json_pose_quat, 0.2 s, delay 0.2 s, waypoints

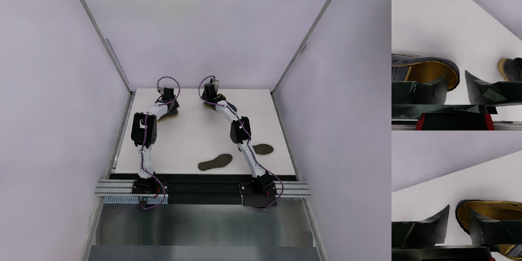R 650 -29 69, 87 4 -50, -13 -95 -29, 41. L 548 210 71, 72 1 -70, 32 -90 31, 40. Camera -156 48 946, 50 0 -87, 1 -100 0
{"right": {"position": [0.650, -0.029, 0.069], "rotation": [0.097, -0.855, 0.129, -0.493], "gripper": 0.041}, "left": {"position": [0.548, 0.210, 0.071], "rotation": [0.082, 0.896, 0.211, 0.381], "gripper": 0.040}}

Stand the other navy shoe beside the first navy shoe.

{"right": {"position": [0.650, -0.027, 0.072], "rotation": [0.099, -0.855, 0.129, -0.492], "gripper": 0.035}, "left": {"position": [0.548, 0.210, 0.072], "rotation": [0.078, 0.897, 0.213, 0.379], "gripper": 0.035}}
